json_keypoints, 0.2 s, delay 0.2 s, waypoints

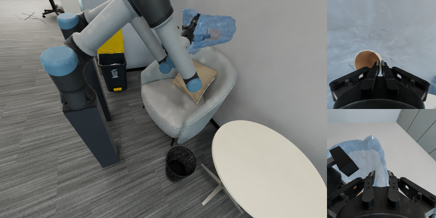R 675 -115 1069, 67 53 52, -23 -52 82, 33. L 804 -98 976, 93 -30 23, -34 -93 16, 5. Camera 161 -823 1242, 33 59 -74, 92 -38 11
{"right": {"points": [594.6, -178.3, 1006.6, 681.0, -101.2, 1047.6, 669.1, -128.8, 1090.8]}, "left": {"points": [692.9, -61.0, 949.1, 799.6, -109.4, 978.2, 808.3, -85.8, 974.2]}}

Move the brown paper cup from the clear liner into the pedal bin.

{"right": {"points": [593.9, -177.7, 1007.4, 677.1, -109.3, 1061.1, 672.7, -119.7, 1077.5]}, "left": {"points": [690.0, -56.4, 942.0, 796.7, -104.1, 970.8, 803.6, -85.4, 969.4]}}
